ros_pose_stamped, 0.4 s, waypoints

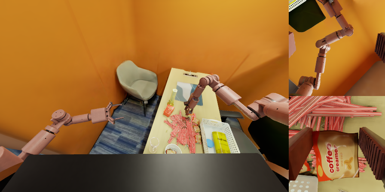R 515 -370 109, -1 1 -100, 99 -14 -1, 50. L 408 140 284, 22 -98 0, 80 18 57, 81. Base. Camera 60 0 795, 69 0 -73, -1 -100 0
right_pose: {position: {x: 0.5146, y: -0.3704, z: 0.1094}, orientation: {x: -0.757, y: -0.654, z: 0.000, w: 0.007}}
right_gripper: {position: 0.0503}
left_pose: {position: {x: 0.4079, y: 0.1405, z: 0.2844}, orientation: {x: 0.586, y: 0.395, z: -0.258, w: 0.659}}
left_gripper: {position: 0.0811}
base: {forward: 0.0000, left: 0.0000, turn_left: 0.000}

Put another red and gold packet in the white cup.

right_pose: {position: {x: 0.4440, y: -0.3219, z: 0.1475}, orientation: {x: -0.764, y: -0.642, z: -0.051, w: 0.044}}
right_gripper: {position: 0.0471}
left_pose: {position: {x: 0.4080, y: 0.1405, z: 0.2846}, orientation: {x: 0.585, y: 0.396, z: -0.257, w: 0.659}}
left_gripper: {position: 0.0814}
base: {forward: 0.0000, left: 0.0000, turn_left: 0.001}
